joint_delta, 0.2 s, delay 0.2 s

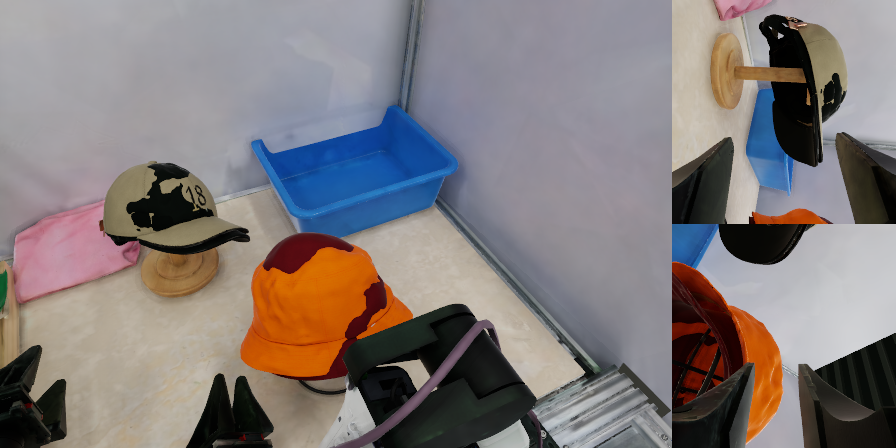R joints 87 113 46 47 87 -115, 190 12 173, 100 -1 -3, 3 69 72, 30. L joints -7 61 7 45 -2 -91, 324 239 163, 99 -8 -15, 15 -1 99, 69. Camera -114 -7 736, 65 -30 -70, -42 -91 -1

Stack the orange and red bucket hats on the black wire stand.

R502516506501454492501 L500500500500500500501
